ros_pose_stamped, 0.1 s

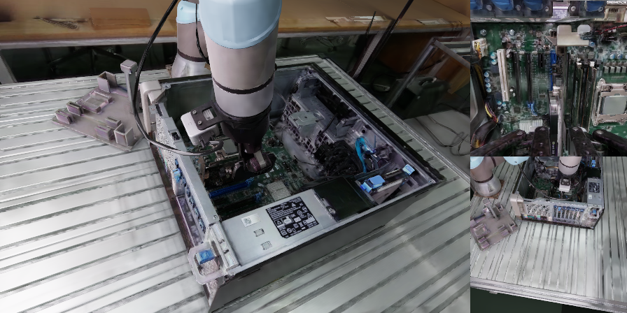R 461 -62 125, -7 27 -96, -100 -2 6, 16. Camera 717 -271 494, -55 39 -74, 42 90 16
pose: {position: {x: 0.4606, y: -0.0617, z: 0.1251}, orientation: {x: -0.705, y: 0.695, z: 0.120, w: 0.074}}
gripper: {position: 0.0163}

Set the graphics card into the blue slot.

pose: {position: {x: 0.4604, y: -0.0641, z: 0.1143}, orientation: {x: -0.705, y: 0.695, z: 0.119, w: 0.073}}
gripper: {position: 0.0001}
